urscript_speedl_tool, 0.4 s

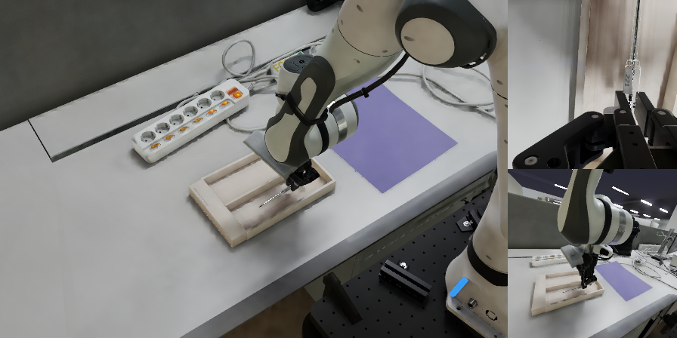R 86 1074 847, 0 100 0, -63 0 78, 13. Camera 1115, 0 77 64, 100 0 0

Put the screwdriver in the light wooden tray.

speedl(in_tool([0.001, -0.001, 0.017, 0.00, 0.00, 0.00]), a=5)
rq_move(254)
